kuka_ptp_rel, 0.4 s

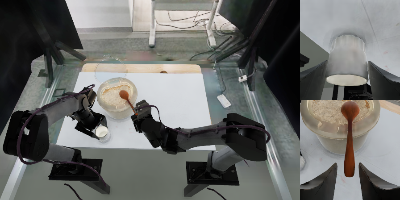R joints 76 83 36 31 41 9, 200 37 157, 82 53 -21, 55 -83 3, 35. L joints -11 78 41 -56 7 -75, 162 222 48, -8 -12 -99, 90 -44 -2, 65. Camera -199 -39 883, 56 2 -83, 3 -100 -1

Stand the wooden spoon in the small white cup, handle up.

R: PTP_REL {A1 0.23, A2 -0.08, A3 -0.05, A4 -0.08, A5 0.43, A6 0.11}
R: GRIP(26.7)
L: PTP_REL {A1 0.09, A2 -0.18, A3 -0.38, A4 0.15, A5 -0.01, A6 0.09}
L: GRIP(74.4)
